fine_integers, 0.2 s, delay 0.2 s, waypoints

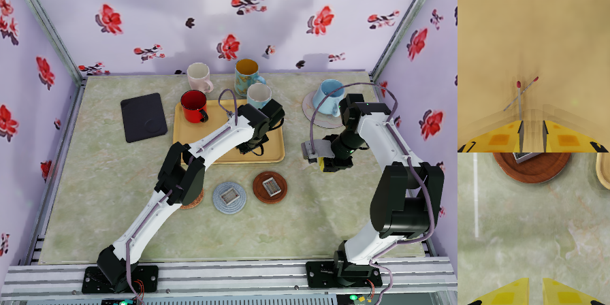R 282 -271 120, -2 26 -96, 100 9 0, 9. L 413 -56 34, 34 9 -93, 46 -88 9, 15. Camera -158 16 955, 51 -1 -86, -2 -100 0
28206,-27068,11970,-19797,-21634,-2700,922,41256,-5553,3378,-29951,-7543,-5670,1451

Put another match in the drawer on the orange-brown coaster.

28110,-27064,11999,-19725,-21673,-2661,900,41168,-5004,2864,-29726,-8092,-5515,1516
